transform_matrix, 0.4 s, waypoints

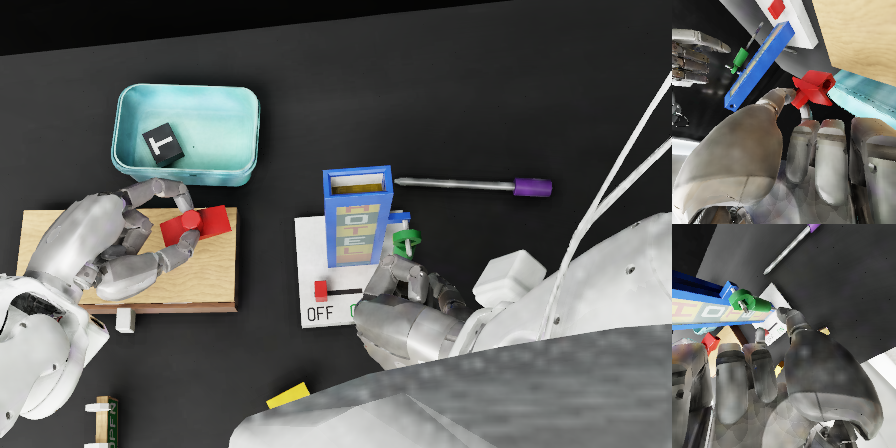R 351 -47 152, 75 -18 -64, -14 -98 11, 33, tips -47 -75 198, -45 -117 198, -24 -79 96, -4 -83 91, 16 -88 80. L 457 163 127, 15 -81 -56, 99 17 1, 17, tips -41 81 194, -42 107 195, -25 76 99, -5 79 94, 14 82 84. Camera 191 54 871, 31 -5 -95, -17 -99 0
right matrix: 0.648 -0.144 0.748 0.351 -0.013 -0.984 -0.178 -0.047 0.762 0.105 -0.639 0.152; gripper: 0.033; thumb: -0.047 -0.075 0.198; index: -0.045 -0.117 0.198; middle: -0.024 -0.079 0.096; ring: -0.004 -0.083 0.091; little: 0.016 -0.088 0.080
left matrix: -0.091 0.985 0.146 0.457 0.556 0.172 -0.813 0.163 -0.826 0.007 -0.563 0.127; gripper: 0.017; thumb: -0.041 0.081 0.194; index: -0.042 0.107 0.195; middle: -0.025 0.076 0.099; ring: -0.005 0.079 0.094; little: 0.014 0.082 0.084

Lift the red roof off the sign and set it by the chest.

right matrix: 0.648 -0.146 0.748 0.351 -0.015 -0.984 -0.179 -0.047 0.762 0.105 -0.639 0.152; gripper: 0.036; thumb: -0.047 -0.076 0.198; index: -0.045 -0.116 0.198
left matrix: -0.095 0.984 0.152 0.458 0.555 0.179 -0.812 0.165 -0.826 0.007 -0.563 0.121; gripper: 0.011
